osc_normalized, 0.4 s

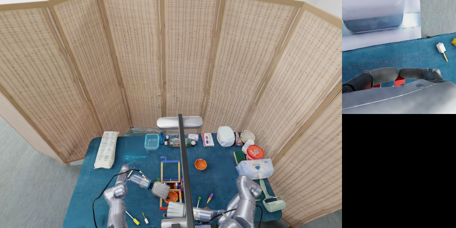R 172 15 111, -14 25 -96, 12 97 23, 1, tips -8 104 107, -23 118 131, -28 81 85, -45 83 78, -63 85 73. L 309 47 64, 4 -20 -98, -50 -85 15, 3, tips -7 96 110, 14 109 142, 16 84 79, 34 90 74, 51 88 66. Camera -97 30 1247, 69 -3 -72, -4 -100 0

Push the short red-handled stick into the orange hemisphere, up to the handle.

[-0.018, 0.008, 0.006, 0.007, 0.020, 0.007, 0.99, 0.000, 0.000, 0.000, 0.000, 0.000, 0.000, 0.000, 0.000, 0.000, 0.000, 0.000, 0.000, 0.000, 0.000, 0.000, 0.000, 0.000, 0.000, 0.000, 0.000, 0.000, 1.00, 0.000, 0.000, 0.000, 0.000, 0.000, 0.000, 0.000, 0.000, 0.000, 0.000, 0.000, 0.000, 0.000, 0.000, 0.000]
